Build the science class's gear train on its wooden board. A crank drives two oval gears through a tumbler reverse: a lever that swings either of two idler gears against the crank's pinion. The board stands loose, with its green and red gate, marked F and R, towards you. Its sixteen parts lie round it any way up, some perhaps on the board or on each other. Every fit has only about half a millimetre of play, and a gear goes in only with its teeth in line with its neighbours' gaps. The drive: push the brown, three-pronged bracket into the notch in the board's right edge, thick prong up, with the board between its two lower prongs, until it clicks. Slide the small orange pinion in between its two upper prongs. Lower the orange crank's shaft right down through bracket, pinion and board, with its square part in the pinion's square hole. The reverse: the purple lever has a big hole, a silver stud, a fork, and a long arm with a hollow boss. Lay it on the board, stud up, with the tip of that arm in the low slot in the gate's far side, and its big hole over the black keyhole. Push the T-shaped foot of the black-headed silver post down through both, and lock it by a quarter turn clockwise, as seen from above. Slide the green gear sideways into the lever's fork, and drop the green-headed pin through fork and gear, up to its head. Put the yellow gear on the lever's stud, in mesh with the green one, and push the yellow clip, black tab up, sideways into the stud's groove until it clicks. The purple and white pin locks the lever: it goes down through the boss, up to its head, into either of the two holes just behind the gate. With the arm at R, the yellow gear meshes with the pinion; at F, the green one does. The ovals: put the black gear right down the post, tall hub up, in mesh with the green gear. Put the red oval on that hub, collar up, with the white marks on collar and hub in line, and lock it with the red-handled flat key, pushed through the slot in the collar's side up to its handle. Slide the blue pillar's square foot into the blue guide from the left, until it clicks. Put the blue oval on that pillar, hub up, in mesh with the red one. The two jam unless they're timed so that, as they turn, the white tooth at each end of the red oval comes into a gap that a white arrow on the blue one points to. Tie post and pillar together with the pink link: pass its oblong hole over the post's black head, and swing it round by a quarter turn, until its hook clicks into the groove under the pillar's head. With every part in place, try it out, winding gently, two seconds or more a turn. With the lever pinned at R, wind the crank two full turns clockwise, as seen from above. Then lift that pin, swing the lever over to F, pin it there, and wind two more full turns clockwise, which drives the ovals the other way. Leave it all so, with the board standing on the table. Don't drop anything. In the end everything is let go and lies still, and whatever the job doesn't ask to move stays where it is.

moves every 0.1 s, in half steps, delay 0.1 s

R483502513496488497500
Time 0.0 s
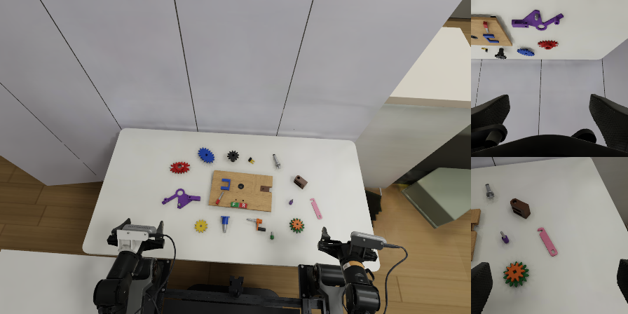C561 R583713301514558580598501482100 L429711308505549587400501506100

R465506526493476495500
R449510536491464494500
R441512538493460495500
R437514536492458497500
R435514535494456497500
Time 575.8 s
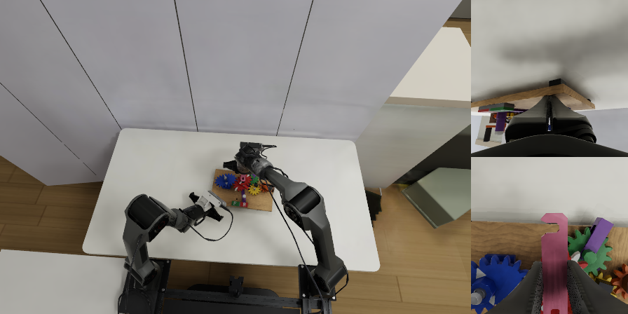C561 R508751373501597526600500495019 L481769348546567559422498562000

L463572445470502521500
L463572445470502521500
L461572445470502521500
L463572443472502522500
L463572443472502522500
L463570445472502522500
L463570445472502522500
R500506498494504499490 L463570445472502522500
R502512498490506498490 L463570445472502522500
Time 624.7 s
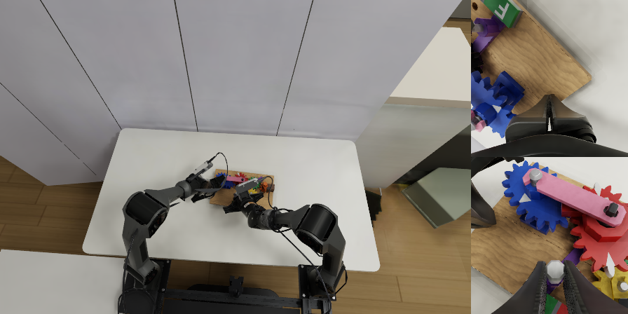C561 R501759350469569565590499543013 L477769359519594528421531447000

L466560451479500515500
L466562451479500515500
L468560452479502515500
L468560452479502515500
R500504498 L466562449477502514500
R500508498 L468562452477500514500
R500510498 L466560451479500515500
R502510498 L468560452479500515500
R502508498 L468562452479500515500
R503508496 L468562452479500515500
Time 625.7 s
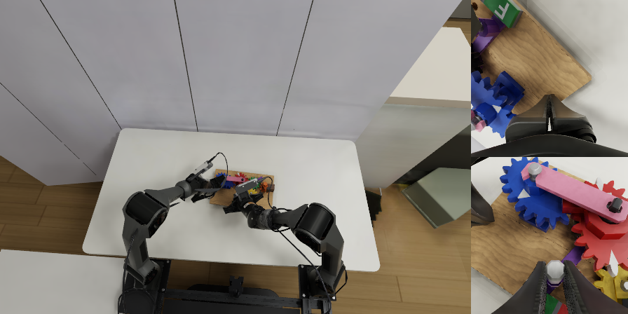C561 R501760350470570565590500543013 L477769359519594528421531447000

R503506496 L468560452479502515500
R502506498 L466562449477502514500
R500510498 L466562449477502514500
R500514500 L466560451479500515500
R500512500 L468560452479500515500
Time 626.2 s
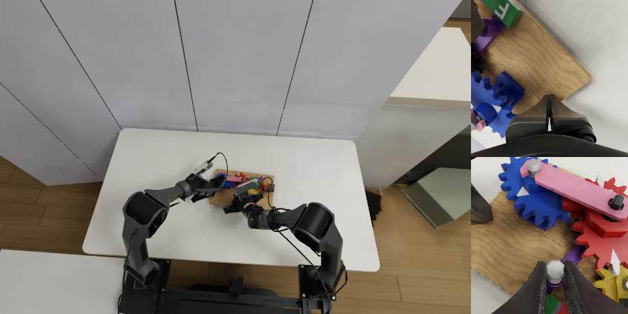C561 R501761350469570565591500543013 L477769359519594528421531447000

R500500500500500500490 L468560450479500515500
R500500500 L468562450477502514500
L468562450477502514500
R500500498 L468560448477502514500
R501498496 L468560448477502516500
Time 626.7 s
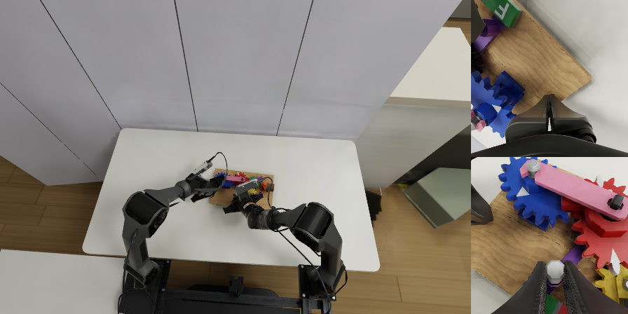C561 R501761350469569565591500542013 L477769359519594528421532447000

R503498496 L468560448477502516500
R503498496 L468560448477500514500
R503506492 L468562448477500514500
R504512490496500497490 L468562448477502514500
R504512489 L468562448477502516500
R506518489 L468560448477502516500
R508522487494498497490 L468560448477500514500
R509526485494498497490 L468562450477500514500
R507530481493498495490 L468562448477502516500
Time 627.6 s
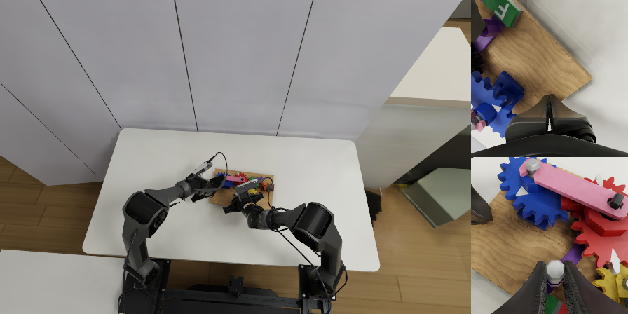C561 R501761350469569565591500542013 L477769359519594528421532447000

R507530481493498495490 L468560448477502516500
R510528479493498495490 L468560448477500514500
R509526481493498495490 L468560450477500514500
R511526482493498495490 L468562450477502516500
R511526482493498495490 L468562448477502516500
R509526481493498495490 L468560448477502514500
R510526479493498495490 L468562448477500514500
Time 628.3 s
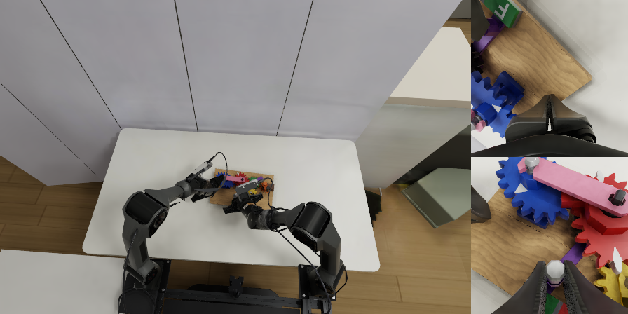C561 R501762350469569565591501542013 L477769359519594528421532447000

R510524479493498495490 L468560448477500514500
R511524482493498495490 L468560448477502516500
R511524482493498495490 L468562448477502516500
R511522484493498495490 L468562448477500514500
R509522483493498495490 L468560450477500514500
R509520485492498497490 L468560450477502516500
R504506490496500497490 L468562448477502516500
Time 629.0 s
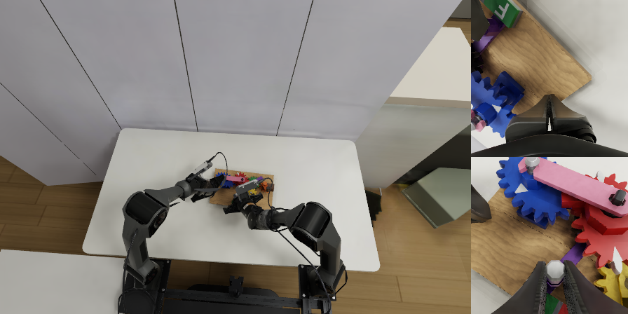C561 R501762350469569565591500542013 L477769359519594528421532447000

R501494496500500500490 L468560448477502514500
R501494494500500500518 L466562448477500516500
R503498492498500500518 L468562448477500514500
R501498494498500500513 L468560448477500514500
R493486503 L468560448477502514500
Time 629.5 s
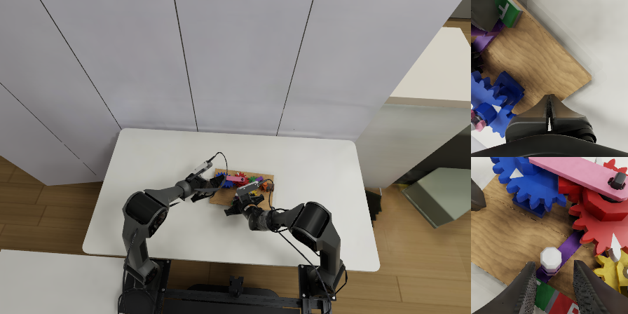C561 R503765348471571564591500542030 L477769359519594528421532447000

R491478507505500505500 L468562448477502516500
R490478508505500505500 L468562448477502516500
R490478508505500505500 L468560448477500514500
R490478508505500505500 L468560450477500514500
R493480507505500505500 L468560450477502514500
R493484507 L468562448477502516500
R495490505 L468562448477502516500
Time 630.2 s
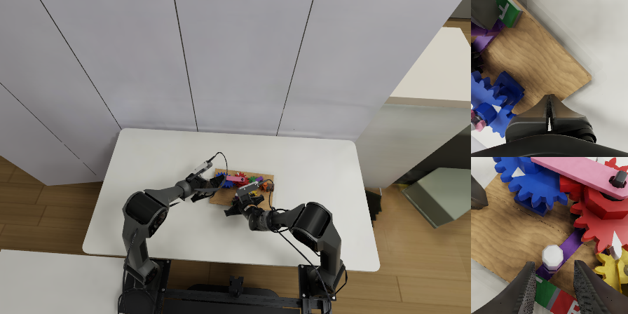C561 R503764348470571563591500542030 L477769359519594528421532447000

R497492506 L468560448477500514500
R497496504 L468562448477500514500
L468562448477502514500
L468560448477502516500
L468560448479502517500
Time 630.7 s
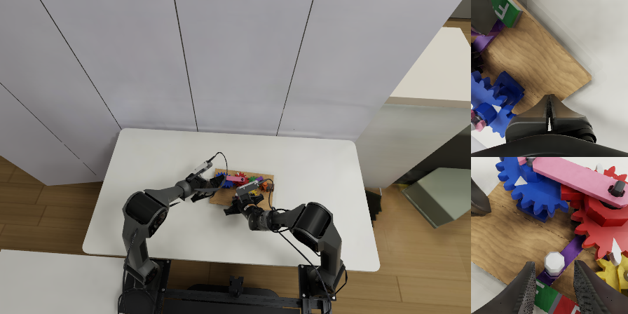C561 R502763349469570565591501542030 L477769359519594528421532447000

L468562448477500514500
R505482493 L466562449477500514500
R509462485 L468560450477500514500
R491450482495492503500 L468560448477502514500
R475454478486482508500 L468562448477502514500
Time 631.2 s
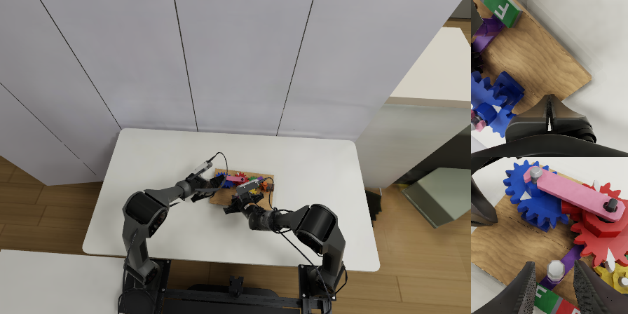C561 R501757349468568566591501543030 L477769359519594528421532447000

R459470481476472512500 L468560448477502514500
R451478491469468515500 L468560448477502516500
R465484500463474514500 L468560448477502514500
R478484498457478513500 L468562448477500514500
R500484498459476503500 L468562448477500514500
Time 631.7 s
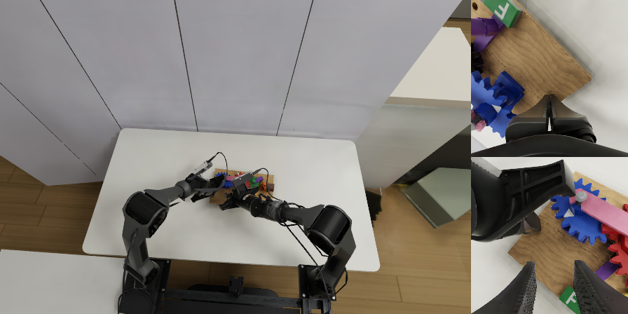C561 R493750348452573548582518555030 L477769359519594528421532447000

R519484497465472494500 L468560448477502516500
R553494499471474479500 L468560448477502516500
R577502501475476467500 L468562448477500514500
R563506499482484475500 L468562448477500514500
R571508502484490473500 L468560450477502514500
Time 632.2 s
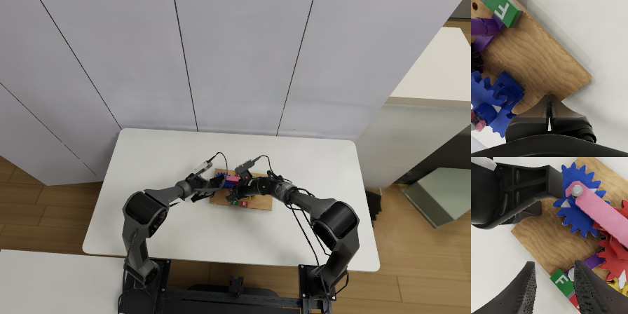C561 R500747349452584525574523563030 L477769359519594528421532447000

R578506507487496471500 L468560448477502516500
R580504508487498469500 L468562448477502516500
R587504511487500467500 L468560448477500514500
R592504510487502467500 L468560450477500514500
R592504510487504467500 L468562448477502516500
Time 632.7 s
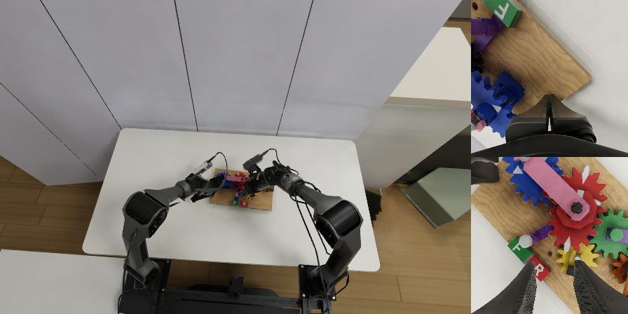C561 R514747352469593517575513564030 L477769359519594528421532447000

R584504506489506472500 L468562448477502516500
R572504504490508476500 L468560448477500514500
R561506500491508480500 L468560450477500514500
R551506499493506483500 L468562450477502516500
R543506497493506485500 L468560448477502516500
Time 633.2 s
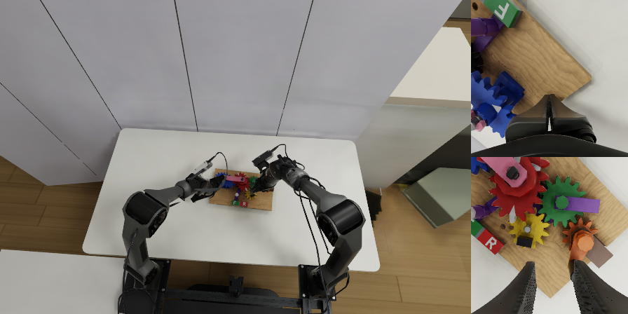C561 R528747355485598515578502562030 L477769359519594528421532447000

R535504498492504488500 L468560448477502514500
R527510497493504493500 L466562448477500516500
R519518495495502495500 L468562448477500514500
R515524493495502495500 L468560448477500514500
R514530492495502495500 L468562448477502516500
